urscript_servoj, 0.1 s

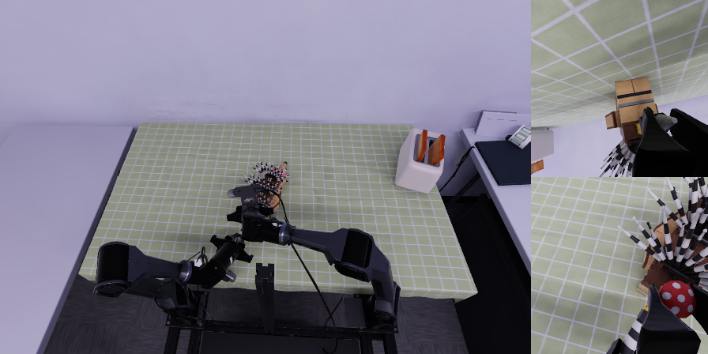R joints 70 113 -94 -42 59 77, 272 106 154, 63 13 -76, 20 -98 0, 31. L joints -74 69 -14 82 42 68, 195 143 82, 74 -21 -63, 41 89 18, 18. Camera -195 18 1016, 57 4 -82, 3 -100 -2
servoj([1.2301, 1.9766, -1.6473, -0.7304, 1.0303, 1.3411]) # right
rq_move(175) # right
servoj([-1.2979, 1.1987, -0.2474, 1.4229, 0.7339, 1.1943]) # left
rq_move(209) # left

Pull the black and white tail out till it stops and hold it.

servoj([1.2286, 1.9711, -1.6359, -0.7363, 1.0185, 1.3469]) # right
rq_move(255) # right
rq_move(255) # left
